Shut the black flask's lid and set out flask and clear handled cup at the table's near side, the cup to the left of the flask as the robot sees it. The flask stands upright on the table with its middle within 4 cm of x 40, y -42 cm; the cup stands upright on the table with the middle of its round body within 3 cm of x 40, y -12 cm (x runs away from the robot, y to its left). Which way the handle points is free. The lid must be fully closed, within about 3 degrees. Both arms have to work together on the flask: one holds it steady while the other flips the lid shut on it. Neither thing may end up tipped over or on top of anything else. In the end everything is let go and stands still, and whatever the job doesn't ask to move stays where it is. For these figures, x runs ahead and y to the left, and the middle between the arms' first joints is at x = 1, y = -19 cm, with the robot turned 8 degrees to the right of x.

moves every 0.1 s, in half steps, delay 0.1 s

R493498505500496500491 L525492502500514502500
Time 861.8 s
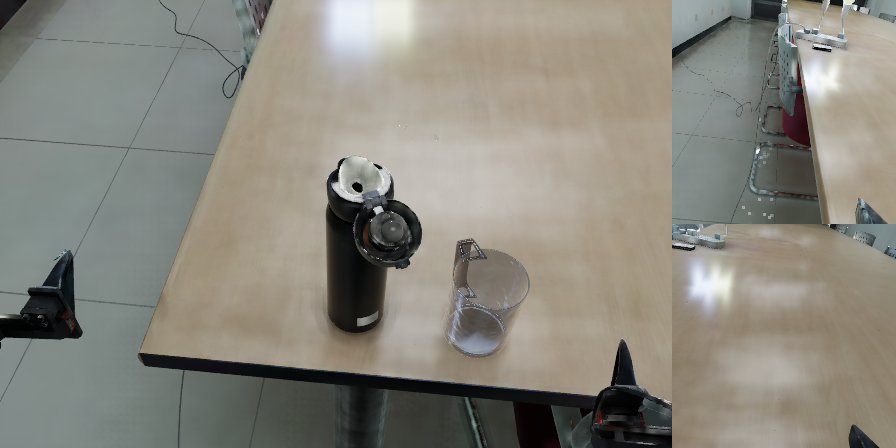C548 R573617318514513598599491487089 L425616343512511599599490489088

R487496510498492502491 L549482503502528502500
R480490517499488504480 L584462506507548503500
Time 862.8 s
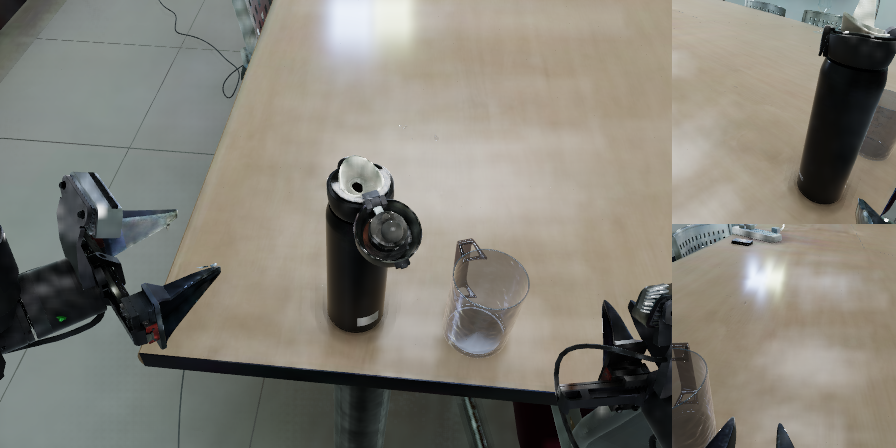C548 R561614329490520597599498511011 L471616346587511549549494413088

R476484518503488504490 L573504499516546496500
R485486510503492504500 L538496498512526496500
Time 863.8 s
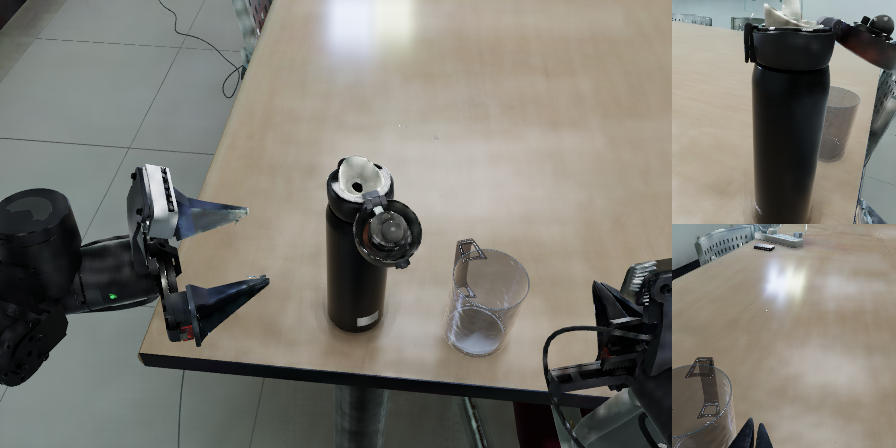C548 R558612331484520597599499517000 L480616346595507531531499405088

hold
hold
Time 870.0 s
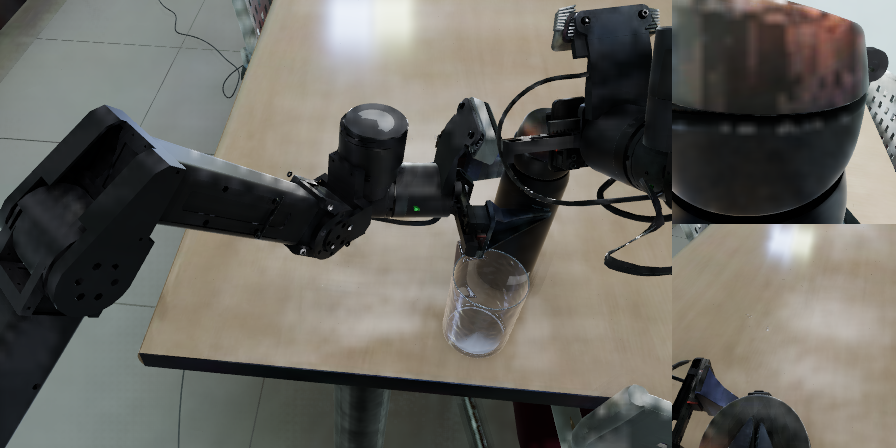C548 R551595367485549586599500517000 L553616365600505505505500400065

R502516500 L498514502
R501516496 L498514500
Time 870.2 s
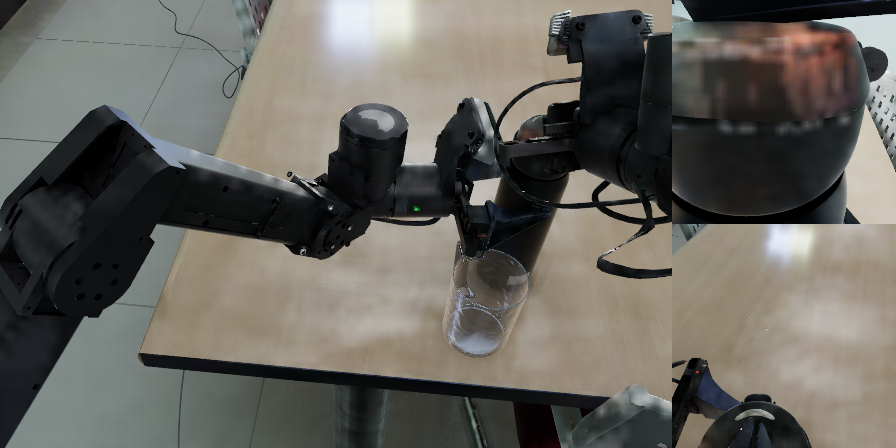C548 R551595368485547587599500517000 L553616365600505505505500400065

R501516496 L498514500
R501516496 L498514502
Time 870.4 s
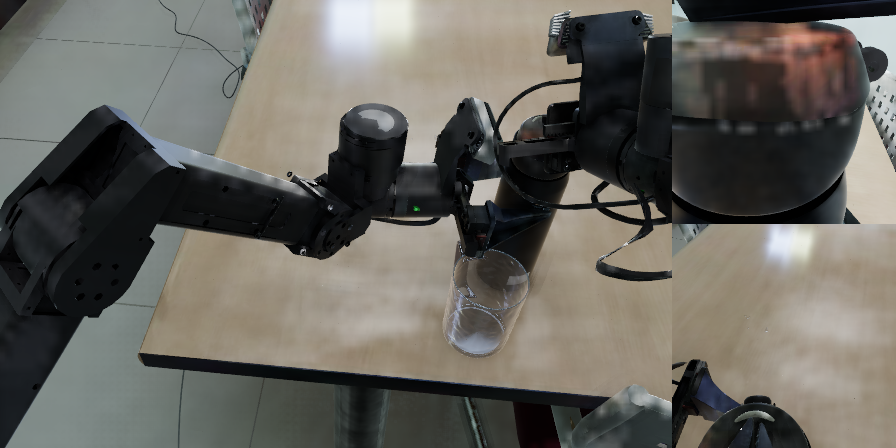C548 R551595368485547587599500517000 L553616365600505505505500400065

R503516493 L498514502
R501516494 L498514502
R501516496 L498514502
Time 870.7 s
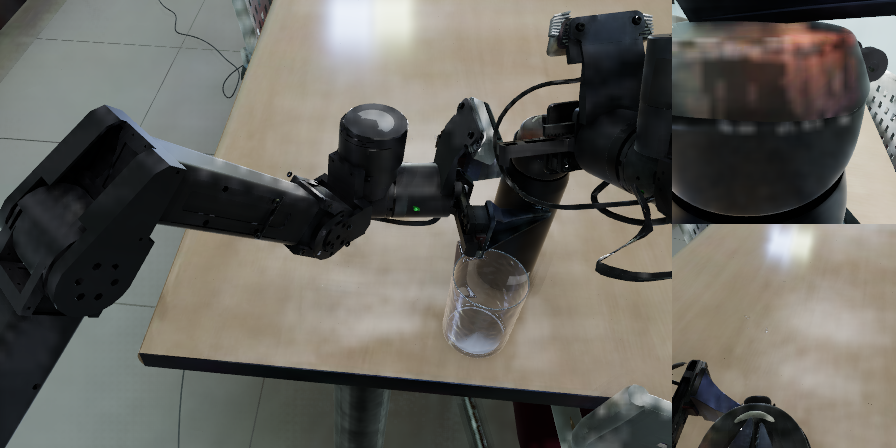C548 R551595368485547587599500517000 L553616365600505505505500400065

R501514496 L498514502
R501514496 L498512502
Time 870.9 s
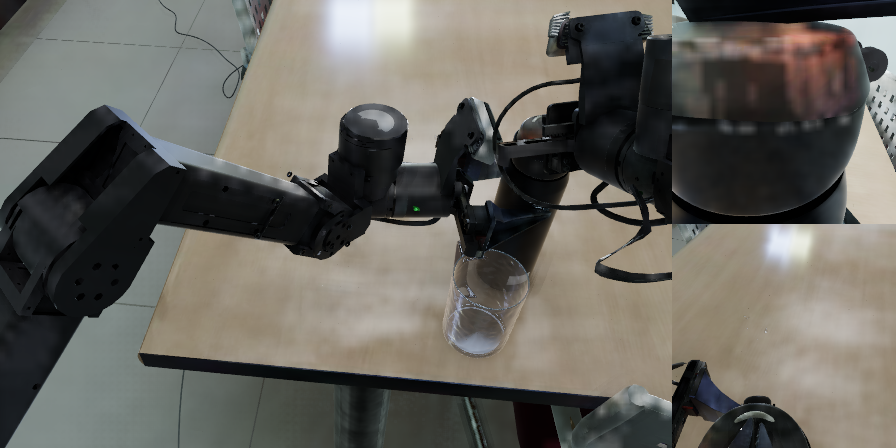C548 R551595368486547587599500517000 L553616365600505505505500400065

R501514496 L498512502
R501512496 L498514502
R502486488496500499514 L498514502499500504524
R503460479496500499506 L498514502499500504524
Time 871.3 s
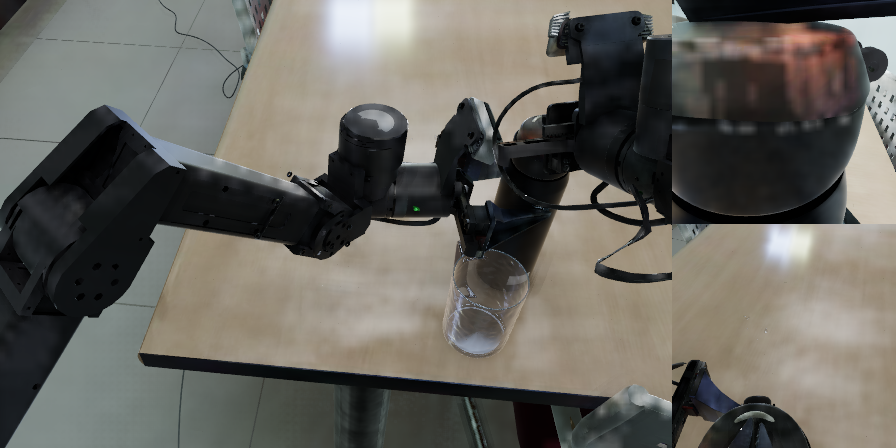C548 R551595367486547587599500517002 L553617365600506505505500400067

R510444446498500500540 L472506500498500502519
R516428419506500501540 L446482490
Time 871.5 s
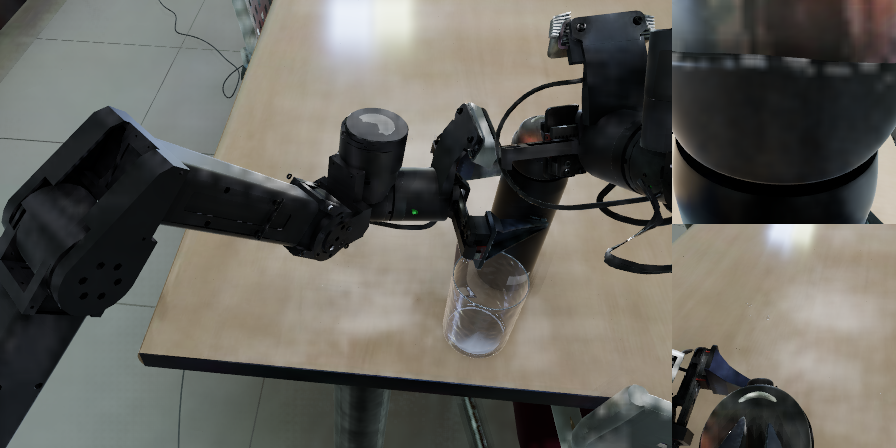C548 R551595363486553584599500517013 L551619366599509507507498400086

R515428421512500502540 L420472481504502497500
R511448436510498502540 L406462478504500497500
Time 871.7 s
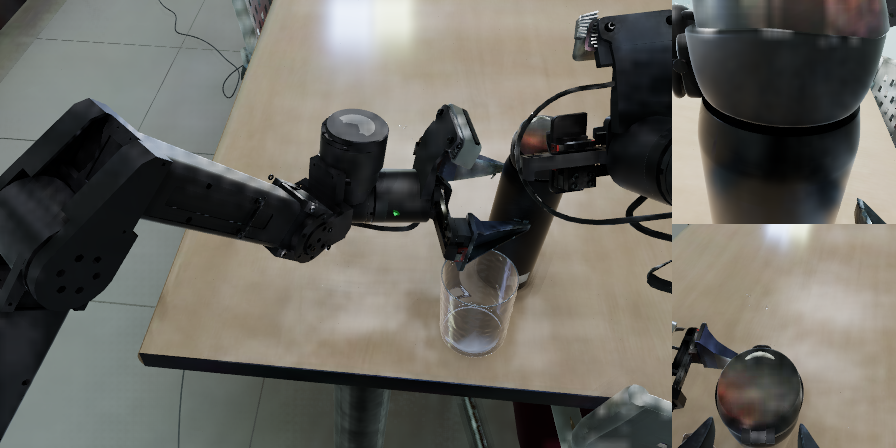C548 R553589355487553584599499516045 L545620365599510508508497400087

R504466469508498501537 L428442450506480499500
R499470494510498501522 L455418426510460501500
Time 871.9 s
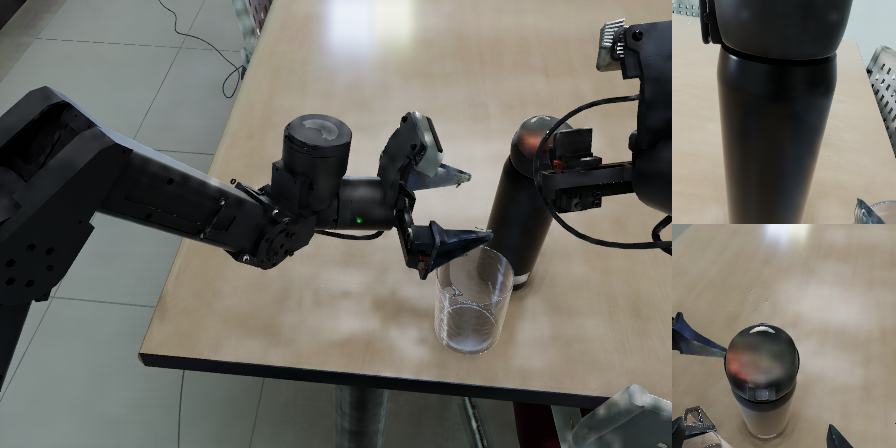C548 R554588348487553584599500516082 L533621362598516513515494401087

R497472509512498502507 L483436412510446501500
R498468510512498502500 L487478413506440501500
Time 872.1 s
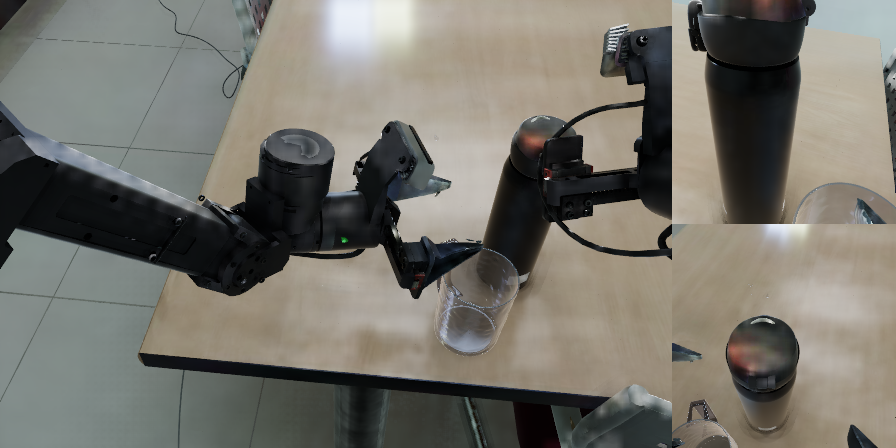C548 R554589347487554583599499516088 L532615351594518529530499405087

R496464511514498502500 L482516422500434502500
R496464511514498502500 L481516426500434498500
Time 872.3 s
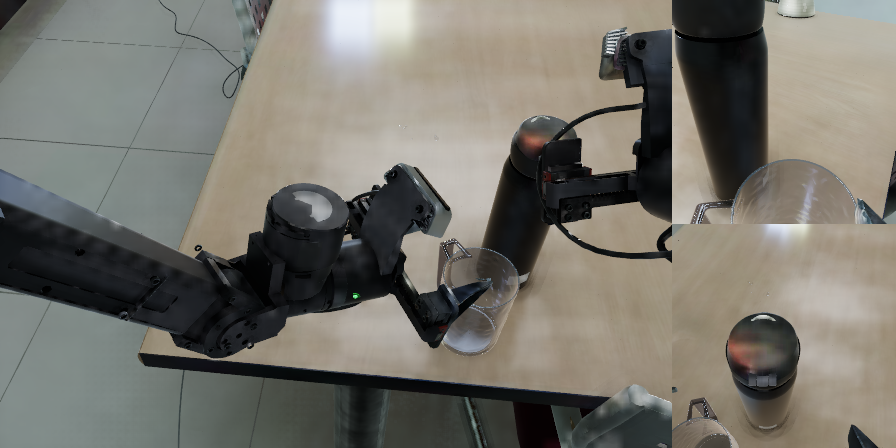C548 R554588347487554583599499516088 L530622342584526547548502412087

R497470509510498502500 L481512426499434494500
R499480504506498501500 L481514426497434492500
